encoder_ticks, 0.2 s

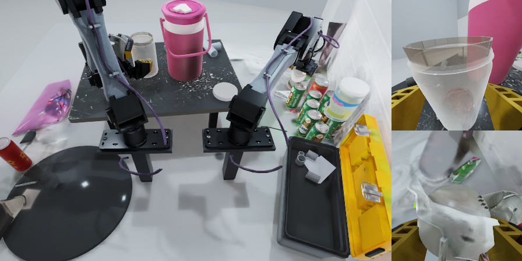R joints -39 166 132 -24 3 4, 496 -555 113, 39 -37 -84, -68 -73 1, 73. L joints 30 119 28 72 78 22, 346 165 284, 66 -74 -7, -75 -66 -6, 92. Camera -409 2 749, 64 -4 -76, -4 -100 2
1608,3931,3548,1776,2082,2090,73,2395,3406,2367,2863,2934,2303,92

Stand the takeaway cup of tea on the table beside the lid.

1614,3889,3541,1749,2083,2091,67,2438,3333,2347,2690,2922,2391,93
